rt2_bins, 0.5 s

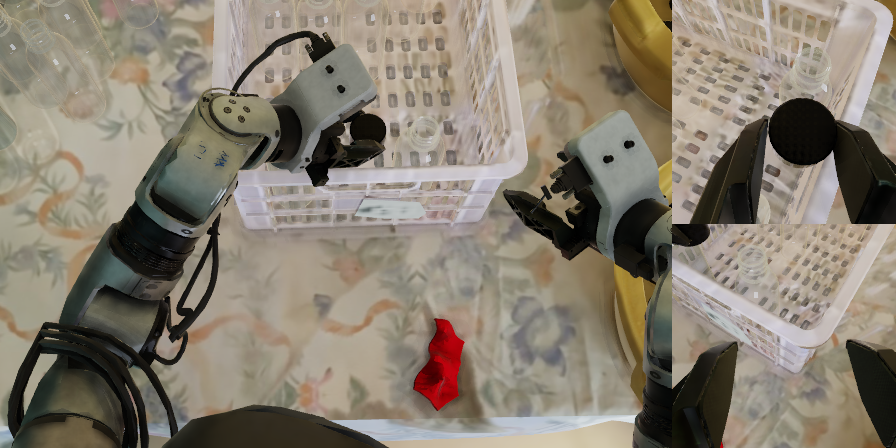R 389 -97 230, 48 64 -61, 79 -61 -1, 59. L 398 68 202, 53 -57 -63, -73 -68 1, 35. Camera 106 4 784, 32 10 -94, 31 -95 0

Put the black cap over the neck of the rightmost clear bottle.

0 128 128 128 128 128 128 69 149 96 128 128 128 128 179
